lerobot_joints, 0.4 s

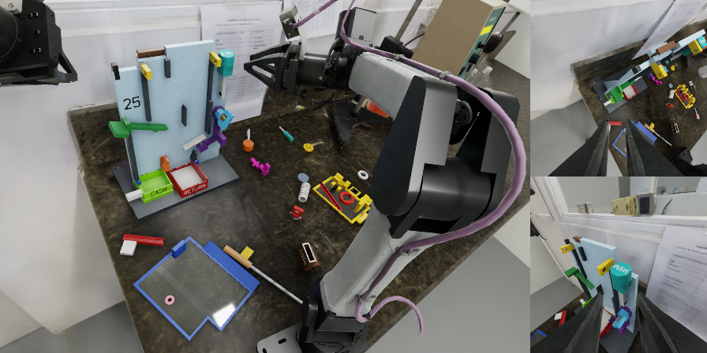R joints -24 97 79 -20 -71 -32, 435 -249 314, 62 76 -20, 76 -64 -7, 35. L joints -19 98 113 -68 15 -9, 384 57 341, 46 -43 -78, -32 -90 30, 17. Camera -34 6 597, 54 -41 -74, -41 -89 20
{"right_j1.pos": -24.0, "right_j2.pos": 96.8, "right_j3.pos": 78.8, "right_j4.pos": -19.5, "right_j5.pos": -71.0, "right_j6.pos": -31.7, "right_grip.pos": 39, "left_j1.pos": -18.5, "left_j2.pos": 97.9, "left_j3.pos": 112.8, "left_j4.pos": -68.3, "left_j5.pos": 15.1, "left_j6.pos": -9.2, "left_grip.pos": 19}

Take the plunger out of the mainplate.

{"right_j1.pos": -23.5, "right_j2.pos": 103.3, "right_j3.pos": 89.7, "right_j4.pos": -37.9, "right_j5.pos": -73.2, "right_j6.pos": -47.0, "right_grip.pos": 42, "left_j1.pos": -18.5, "left_j2.pos": 97.9, "left_j3.pos": 112.8, "left_j4.pos": -68.3, "left_j5.pos": 15.1, "left_j6.pos": -9.2, "left_grip.pos": 18}
